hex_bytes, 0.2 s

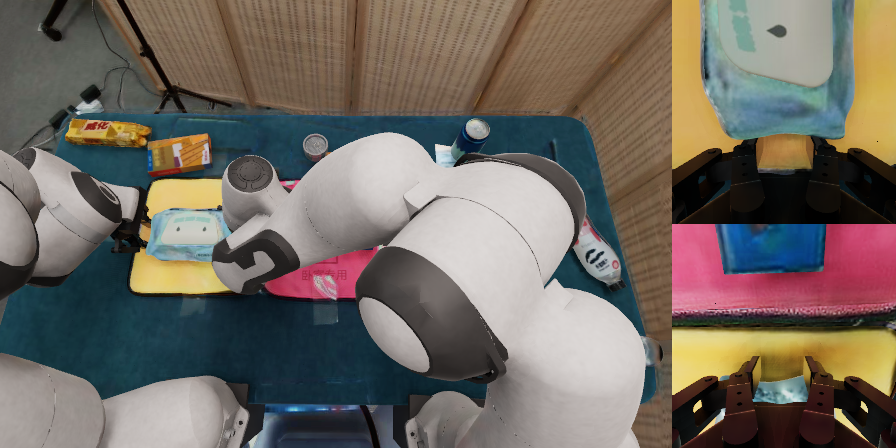R -210 854 280, -24 97 0, -3 -1 -100, 40. L -431 850 287, 16 99 0, -3 0 -100, 40. Camera 880, 0 94 34, 100 0 0

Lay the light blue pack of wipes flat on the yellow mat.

8167FD80680080080088D7F0802804800800800887
